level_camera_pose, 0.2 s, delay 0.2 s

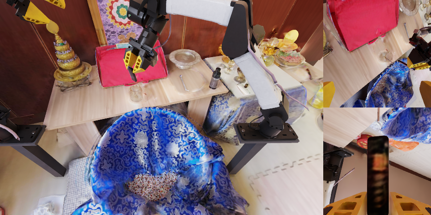R -98 319 467, -49 69 -53, 82 16 -55, 21. L -326 164 529, 54 77 33, 84 -50 -21, 90. Camera 500, 1 75 67, 100 -1 0
R475580367451569447582516445021 L418541382554577533584450479090

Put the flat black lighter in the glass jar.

R474583371449564443580511441000 L418541382554577533584450479091
